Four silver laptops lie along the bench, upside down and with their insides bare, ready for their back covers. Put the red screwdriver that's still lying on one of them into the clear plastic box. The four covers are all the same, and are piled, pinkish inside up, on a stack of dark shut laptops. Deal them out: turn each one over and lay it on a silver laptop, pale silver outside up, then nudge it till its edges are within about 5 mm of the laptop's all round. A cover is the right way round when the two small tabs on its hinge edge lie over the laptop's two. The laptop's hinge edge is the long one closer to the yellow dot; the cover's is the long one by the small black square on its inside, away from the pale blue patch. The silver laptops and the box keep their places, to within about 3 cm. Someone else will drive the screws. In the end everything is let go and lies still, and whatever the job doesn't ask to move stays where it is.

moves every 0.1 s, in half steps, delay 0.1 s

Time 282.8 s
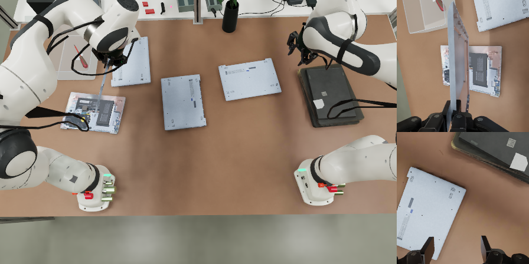C572 R604723403500600500554500416062e643630291 L404709386449586495586551490008e377633287

L448546485518506532492
L462538493517506526492
L468544495517508526492
L469550498517508526492
L465558496517508529492
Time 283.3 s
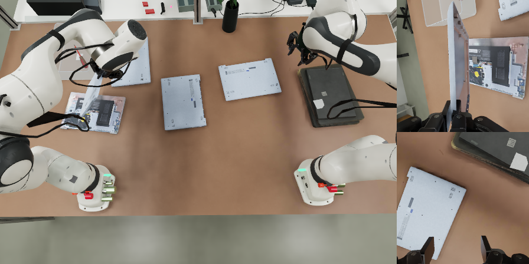C572 R603723403500600500554500416062e643630291 L393719378433574497574566490008e376633283

L476546502516508524492
L479552504516508524492
L483558506516510524492
L483570506516510528492
L493558512514510523492
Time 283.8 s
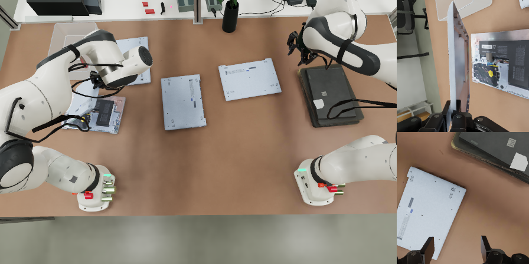C572 R603723403500600500554500416062e643630291 L386729373423564500564577491008e377633283

L497568517514510523492
L501574522513508524492
L499584521512508526492
L507572523511508521492
L510578522511508521492
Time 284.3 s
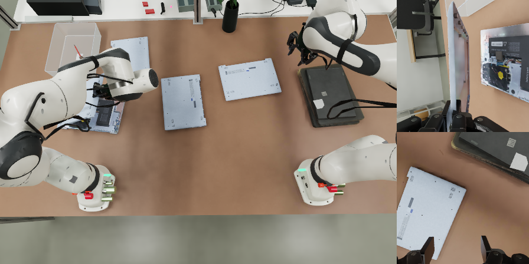C572 R603723403500600500554500416062e643630291 L381742369414551503551586492008e381634290

L513582524510508522492
L512590523511510525492
L515576525511508521492
L515582525510508522492
L519582527509506524492
